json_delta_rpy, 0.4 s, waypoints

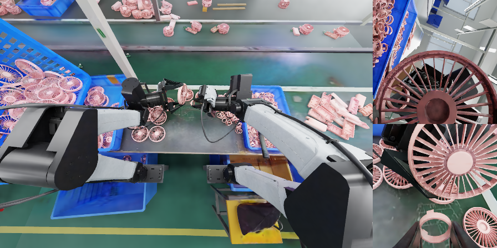R 300 -43 148, 27 87 -41, 96 -20 21, 25. L 325 20 175, 24 -97 -3, 39 7 92, 88. Camera 50 -5 554, 35 0 -94, 1 -100 0

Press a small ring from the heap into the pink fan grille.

{"right": {"position": {"x": 12.7, "y": 18.5, "z": 34.9}, "rotation": {"roll": 11.6, "pitch": -9.5, "yaw": -0.9}, "grip": 0.00}, "left": {"position": {"x": 0.3, "y": 0.1, "z": 0.1}, "rotation": {"roll": 0.0, "pitch": -0.1, "yaw": 0.0}, "grip": 0.49}}
